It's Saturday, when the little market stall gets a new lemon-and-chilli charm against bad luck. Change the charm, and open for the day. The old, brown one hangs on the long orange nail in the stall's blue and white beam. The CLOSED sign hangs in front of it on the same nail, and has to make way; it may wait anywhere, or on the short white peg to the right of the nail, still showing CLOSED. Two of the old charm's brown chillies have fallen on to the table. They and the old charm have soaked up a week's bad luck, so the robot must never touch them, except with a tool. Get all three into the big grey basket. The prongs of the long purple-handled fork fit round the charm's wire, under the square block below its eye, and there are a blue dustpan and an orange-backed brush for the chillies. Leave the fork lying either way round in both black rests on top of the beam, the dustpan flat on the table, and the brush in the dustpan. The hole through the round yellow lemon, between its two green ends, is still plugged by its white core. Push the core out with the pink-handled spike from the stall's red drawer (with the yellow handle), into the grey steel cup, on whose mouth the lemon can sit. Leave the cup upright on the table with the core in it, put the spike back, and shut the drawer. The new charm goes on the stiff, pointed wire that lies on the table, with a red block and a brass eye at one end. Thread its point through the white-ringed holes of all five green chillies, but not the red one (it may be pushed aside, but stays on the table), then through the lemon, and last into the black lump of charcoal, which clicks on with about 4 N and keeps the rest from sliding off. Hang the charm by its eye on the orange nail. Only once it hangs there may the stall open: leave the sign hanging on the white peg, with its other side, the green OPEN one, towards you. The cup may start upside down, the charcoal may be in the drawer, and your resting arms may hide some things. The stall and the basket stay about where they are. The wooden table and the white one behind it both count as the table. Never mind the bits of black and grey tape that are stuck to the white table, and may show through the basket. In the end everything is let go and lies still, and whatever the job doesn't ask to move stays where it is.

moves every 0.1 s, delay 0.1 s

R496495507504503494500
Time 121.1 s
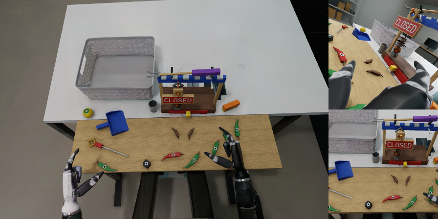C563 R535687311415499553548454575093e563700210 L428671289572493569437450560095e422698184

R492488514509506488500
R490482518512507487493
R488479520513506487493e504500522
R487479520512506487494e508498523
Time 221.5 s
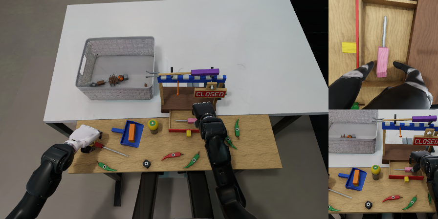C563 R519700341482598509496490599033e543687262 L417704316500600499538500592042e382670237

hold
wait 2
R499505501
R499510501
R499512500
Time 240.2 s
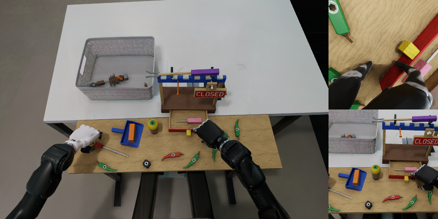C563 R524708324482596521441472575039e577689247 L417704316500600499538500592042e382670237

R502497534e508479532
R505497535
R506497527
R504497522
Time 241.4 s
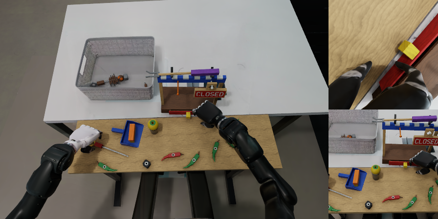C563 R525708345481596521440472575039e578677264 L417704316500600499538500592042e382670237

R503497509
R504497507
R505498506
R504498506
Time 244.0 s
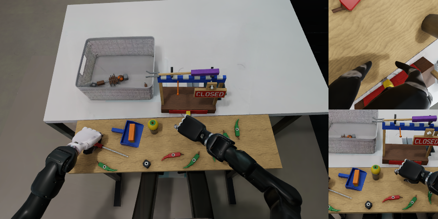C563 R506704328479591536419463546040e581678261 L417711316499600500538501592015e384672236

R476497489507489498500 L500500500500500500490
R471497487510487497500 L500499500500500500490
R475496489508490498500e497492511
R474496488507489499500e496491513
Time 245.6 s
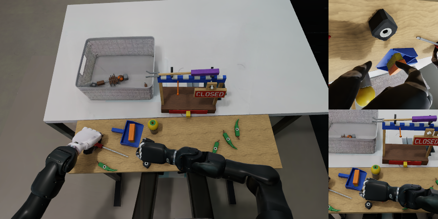C563 R467703309459573555409468474040e566673274 L417711316499600500538501592015e384672236

R471496490511487497500
R477496493508491498500
R474495490508490499496
R470498487510487497500
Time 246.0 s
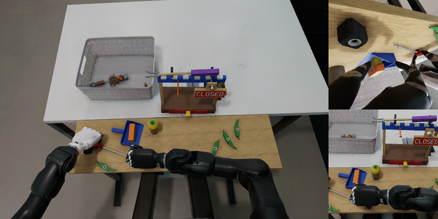C563 R457702304453568556413474458040e559670279 L417711316499600500538501592015e384672236

R478499491507490497500e480485513
R473495489508489498500e476484513
R469495489511486498500
R477496493508490498500
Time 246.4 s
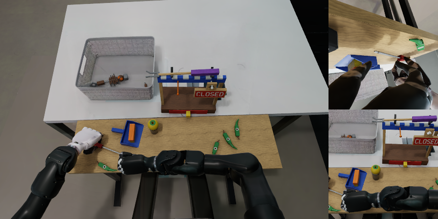C563 R448703299446564555420482442040e551666282 L417711316499600500538501592015e384672236

R477496491507491498500
R478497492508491498500
R479498493508491498500
R483497493506493499500e481487506
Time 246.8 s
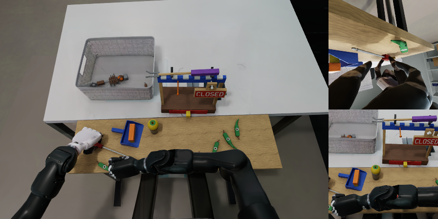C563 R439702296440559554428490431040e542663284 L417711316499600500538501592015e384672236

R487500496505495499500e484489505
R489501498505495499500
R491502498503496499500
R492501498503497499500
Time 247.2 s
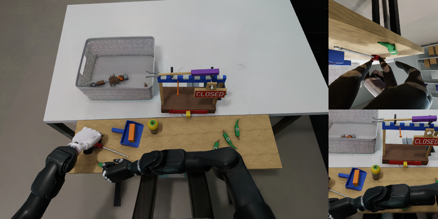C563 R435703293437558552434495425040e536661285 L417711316499600500538501592015e384672236

R493501499503497499500
R493501499503497499500
R493502499503497500500
R494501499503498500500
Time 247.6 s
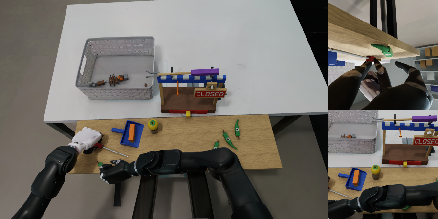C563 R432705292436557551437498423040e533660284 L417711316499600500538501592015e384672236

R497500500
R498499501
R499499503
R500499503
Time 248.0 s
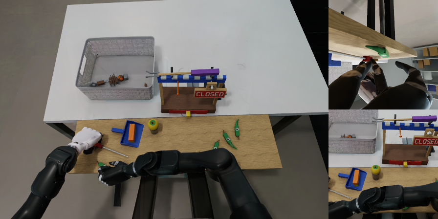C563 R431705291435556551438498422040e532660284 L417711316499600500538501592015e384672236

R500498503
R500498503
R501499503
R501499502
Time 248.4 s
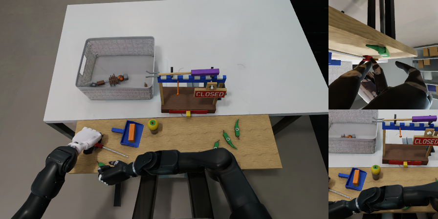C563 R431705291435556551438499422040e531660284 L417711316499600500538501592015e384672236

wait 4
R500505500
R500509500
R500511499
R500511497
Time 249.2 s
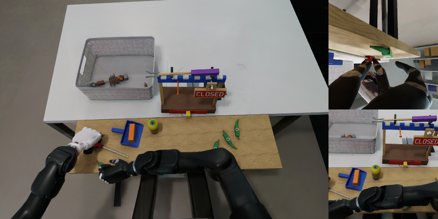C563 R431706293435555553437501422040e531660284 L417711316499600500538501592015e384672236

R500510497
R500510497
R500509497
R500507497
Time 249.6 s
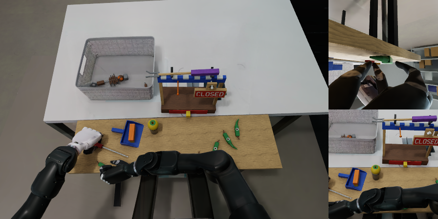C563 R431709293435555553437501422040e531662283 L417711316499600500538501592015e384672236

R499504497499499500461
R499503497499499500461
R500502498499499500490
R500501498499500500490
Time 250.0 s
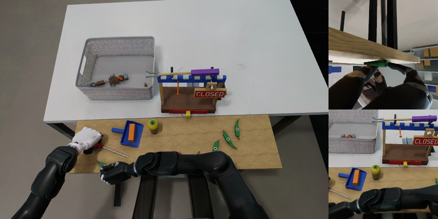C563 R431710293435556552438500422015e530663282 L417711316499600500538501592015e384672236

R500502498499500500490
R500501498
R500501498
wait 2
R504480500500501501490 L505482500501498497490
R509458501500503503490 L509464500501497493490
R518455506501505506490 L514469501503497490490
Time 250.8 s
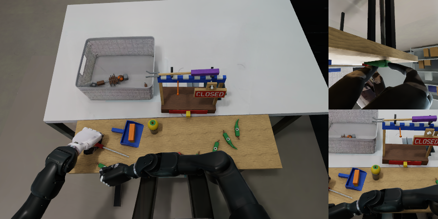C563 R431707290435556551437498422015e532662283 L419708315503600499537500593015e384673236

R526464512502507508490 L512481502505496490490
R530474511500509508490 L515492499503496489490
R531476510499509508490 L517496498502496488490e515521492
R531476509499509509490 L518497498502495487490e519524492
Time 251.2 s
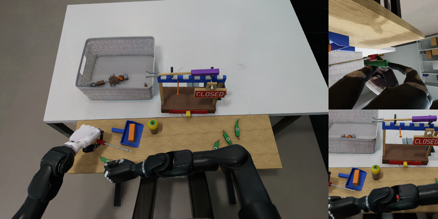C563 R439693293435549558431492429015e544660286 L423699316516599505531491595015e384674235

R531476509500509509490 L519498497502496487490
R531477508500509508490 L519499496502496487490
R531476508499510508490 L518497497502495487490
R530475508499510509490 L518497498502496487490e525524492
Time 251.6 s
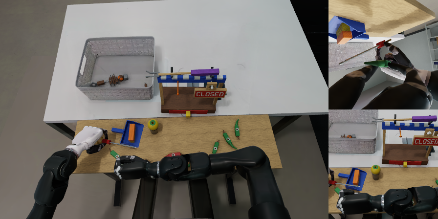C563 R450683295437542565424482437015e557661285 L430698316532594509523483596015e391681232

R530476508500509509490 L518496498503496487490e529525492
R531476508500509508490 L521497497502496487490
R530476508499509508490e528511484 L520498497502496487490
R530475508500509509490e526514482 L518497498502496487490
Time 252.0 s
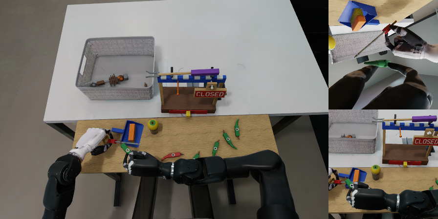C563 R461673298440534573420472447015e568663281 L437696315546587515515476596015e399689230

R531478507499510509490 L518496498502495487490e534521492
R530479506498510508490 L518496498503495487490e539522492
R529476507499509509490 L521496497503496486490
R529475507500509509490e518510482 L521497497502497487490
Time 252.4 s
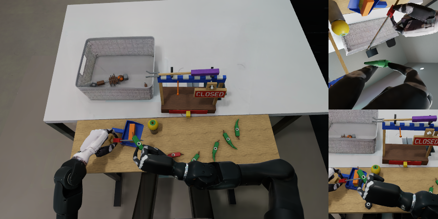C563 R471663300446528579418462458015e576666276 L443694315559578522504471596015e410695227

R527479506500508507490e515512481 L517496498502496489490
R519488504499506505490 L512497498501497492490e532511496
R516492505499506505490 L513496498502497490490e539512495
R515491506500506506490 L518495499503496487490
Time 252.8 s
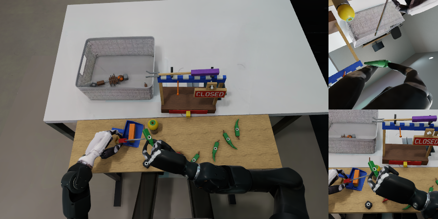C563 R480656302451524584419453465015e581670270 L448692314567569527496468595015e420700225

R514491506500506505490 L519496498502496487490
R509496504500504503490e500512488 L512498498501498492490
R504497501e498512490 L509498499501498494490
L507497499502497494490e527504498
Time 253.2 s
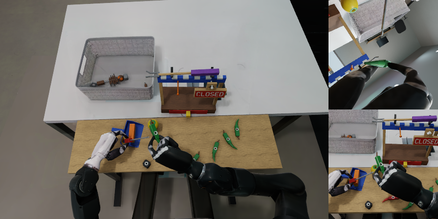C563 R484653304456521587419449471015e582672267 L453691314574560531488467594015e430703223

L509497499502498493490e530504498
L511498499501498493490
L510499499500498494490
L509499499501498494490
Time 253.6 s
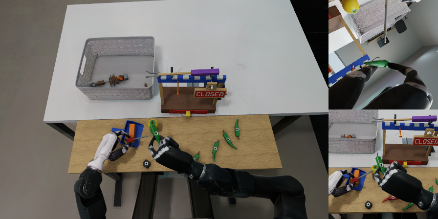C563 R485653304456521587419449471015e582674266 L456690314578553534483466592015e438704222

Re498505496 L505498499501498496490
Re498505497 L503499499e512500500
Le509500501
hold
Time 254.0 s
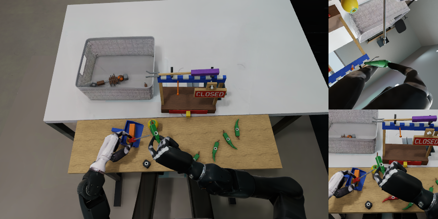C563 R484653304456521587419449471015e582675265 L458689314579549536479466592015e442704221

hold
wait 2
R496506502
R492512503500500499490
R491515504
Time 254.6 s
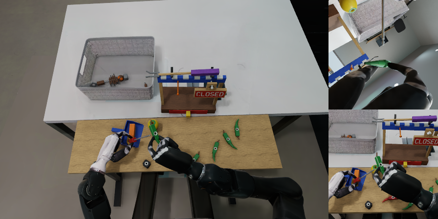C563 R484654304455520587419449470015e581675265 L458689313579549536479466592015e443704221

R491514503
R495509502
R497506501
R497505501
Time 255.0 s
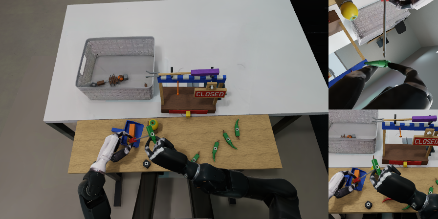C563 R481658305456521587419450471015e578678264 L458689313579549536479466592015e443704221

R496507501
R495507501e493509494
R497505501e494508494
R497506501
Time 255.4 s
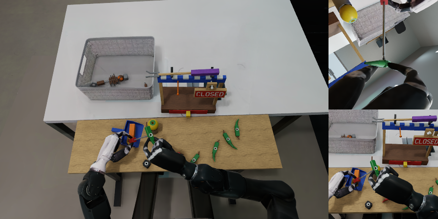C563 R480660305455520587419449470015e577679263 L458689313579549536479466592015e443704221

R496507502
R495508502
R497505501
R499502500
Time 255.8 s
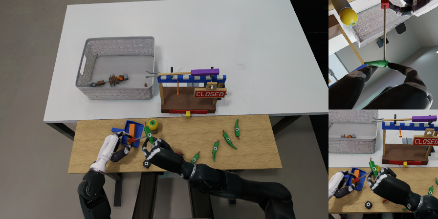C563 R478662306456521587419450471015e575681262 L458689313579549536479466592015e443704221

hold
hold
R495508502
R490516504
R488519503
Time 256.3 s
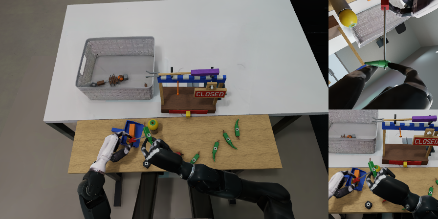C563 R477663306455520587419450470015e574682261 L458689313579549536479466592015e443704221

R490517503
R492513502e488511491
R495508502e491510491
R496508502
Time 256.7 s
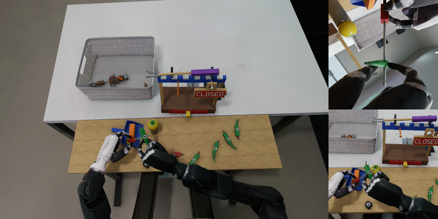C563 R473669307455520587419450470015e570685259 L458689313579549536479466592015e443704221

R496508502
R496508501
R496507501
R496507502
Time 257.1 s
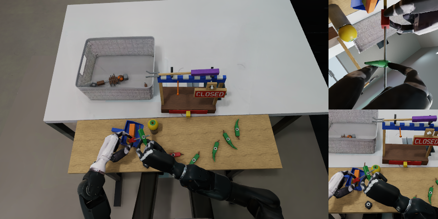C563 R472671307455520587419449470015e568687257 L458690313579549536479466592015e443704221

R496507502e492507492
R497505501e493507492
R499504500
hold
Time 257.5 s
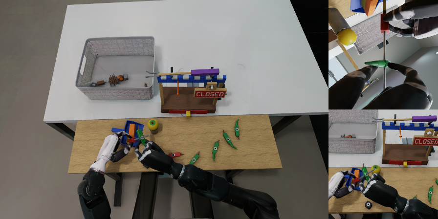C563 R471673307455520587419449470015e566688256 L458690313579549536479466592015e443704221

hold
R500501501499500499524
R500501501499500499524
R500500500500500500514
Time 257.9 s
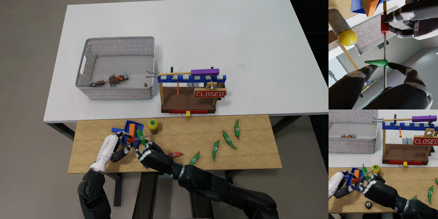C563 R471673307455521587419449471022e566689255 L458690313579549536479466592015e443704221

hold
hold
hold
hold
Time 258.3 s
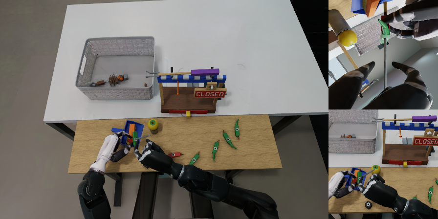C563 R471674307455521587419450471029e567689255 L458690313579549536479466592015e443704221

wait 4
R510490490
R519481480
R527480479496501500500
R532485483491502499500
R528497491486503499500
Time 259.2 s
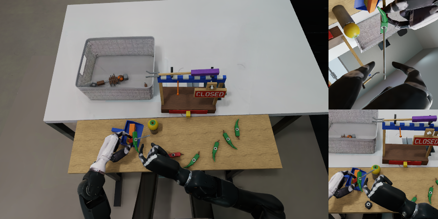C563 R477667301456525586419448474029e572688254 L458690313579549536479466592015e443704221

R523508497484504499500
R520515501483504498500
R518515500482504498500
R519514501482505498500
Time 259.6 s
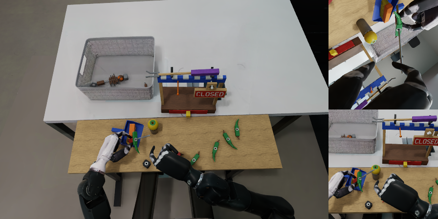C563 R486670300461547579417445492029e578686252 L458690313579549536479466592015e443704221

R518513501483504499500
R518514502483504499505
R518515502482505498505
R518514502483505498500
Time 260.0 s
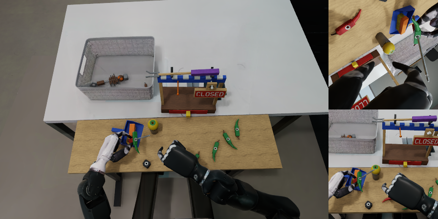C563 R492677300466568565416447511030e581685252 L458690313579549536479466592015e443704221

R518512503483504499500
R519512504483504499500
R519512506484505498500
R519513506483505498500
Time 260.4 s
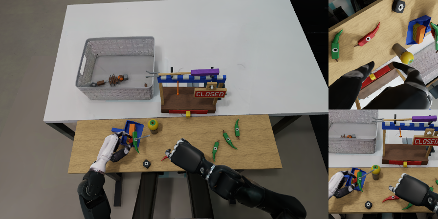C563 R499683299470583546416454529031e585682252 L458690313579549536479466592015e443704221

R519513505483505498500
R520513506483506498500
R519513506483505498500
R519513506483505498505
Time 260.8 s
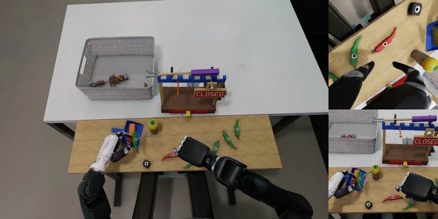C563 R505689300474593524418465545031e588679254 L458690313579549536479466592015e443704221

R520513507483505498500
R520514507483505498500
R520514507483505498500
R519513506483505498500
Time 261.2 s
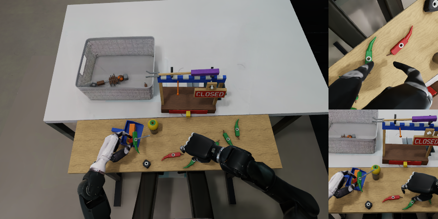C563 R512695301476597500420480556033e591676256 L458690313579549536479466592015e443704221

R517512506485505498500
R512508505490504498500
R508508503493502499500
R506508502495501500500
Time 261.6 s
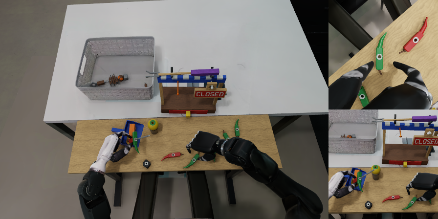C563 R517700302477596482423494563033e592674257 L458690313579549536479466592015e443704221

R505508503496501499500
R504507501497501499500
R503506501497501500500
R503506500496501500500e504495502
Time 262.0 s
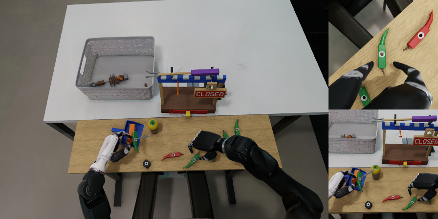C563 R519703303478595478424497565033e592673258 L458690313579549536479466592015e443704221

R504507500496501500500e504494503
R504504502
R502501502
hold
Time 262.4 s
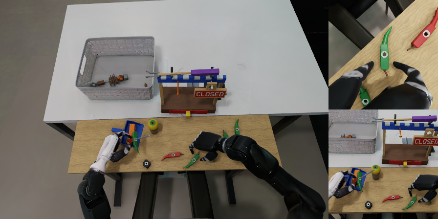C563 R520705302477594474425500566033e593672258 L458690313579549536479466592015e443704221

hold
R500504501
R500508501
R500510500
R500510500
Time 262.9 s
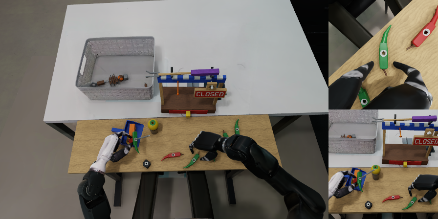C563 R521706303477594475425500566033e593673258 L458690313579549536479466592015e443704221

R500510499
R499510499
R500510499
R500507498
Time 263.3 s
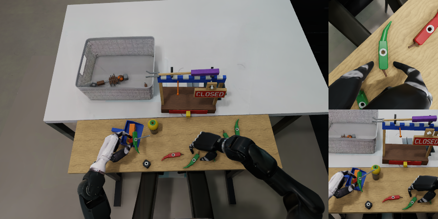C563 R521709304477594475425500566033e593673257 L458690313579549536479466592015e443704221

R500504498500499500464
R499502499500499500464
R500502500500500500489
R500502499499500500489
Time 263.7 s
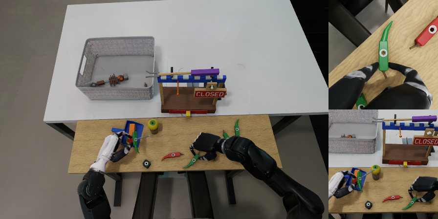C563 R521710303477594474424500565015e592673257 L458690313579549536479466592015e443704221

R500502499499500499489
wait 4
R497479500501500501490
R494457501501499503490
R482445506505497510490
R475443514509497513490
R470447511508496515490
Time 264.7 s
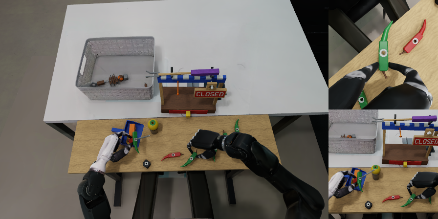C563 R516698303472592474423494564015e592671260 L458690313579549536479466592015e443704221

R467447509507496516490
R467447509508496516490
R467446509508496517490
R467446508507495517490
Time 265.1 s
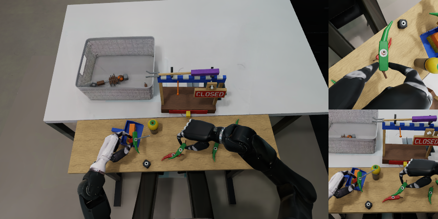C563 R505679306455587480423474559015e587670266 L458690313579549536479466592015e443704221

R467446508507495516490
R467446508508496516490
R467446508508496516490
R475466505505497511490
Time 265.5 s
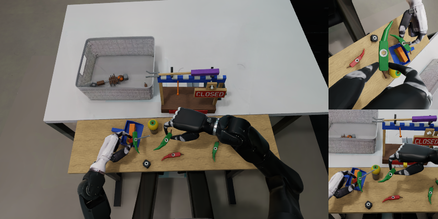C563 R492661309439578484428454552015e579669272 L458690313579549536479466592015e443704221

R484485503503498506490
R490496502502499504490
R493498503501500503490
R493499502
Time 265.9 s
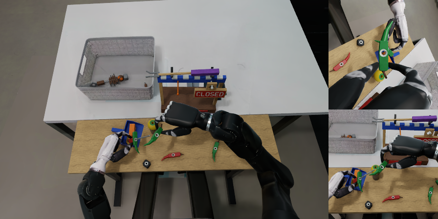C563 R486655311433573485430446548015e574668275 L458690313579549536479466592015e443704221

R493499502501499502490
R494498501501499503490
R497497501
R500496501
